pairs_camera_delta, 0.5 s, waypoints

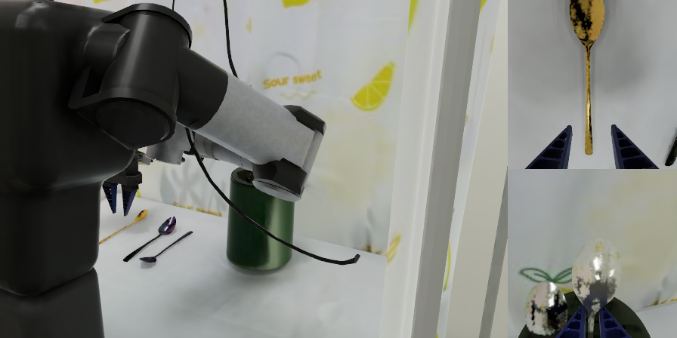R 27 -44 1208, 63 4 77, 75 21 -63, 14. L -339 106 1394, -3 96 28, 89 15 -43, 35. Camera 634, 0 -94 -34

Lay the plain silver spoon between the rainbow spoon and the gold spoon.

R: position x=+14 y=-101 z=-30 rotation rx=+3.0 ry=-4.6 rz=-2.2 grip=-14 | L: position x=+48 y=-41 z=-69 rotation rx=-10.1 ry=-5.5 rz=-4.0 grip=+1
